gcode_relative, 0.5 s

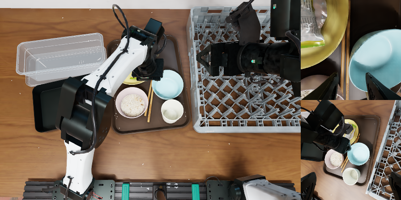R 327 -121 339, 48 47 -74, 33 -88 -35, 91. L 384 28 80, 0 -19 -98, -8 -98 19, 35. Camera 62 33 786, 32 0 -95, 0 -100 0

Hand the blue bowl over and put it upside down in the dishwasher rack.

T2 G91 G1 X-0.2 Y-4.3 Z-20.4 A0.1 B0.3 C0.3 S33.9
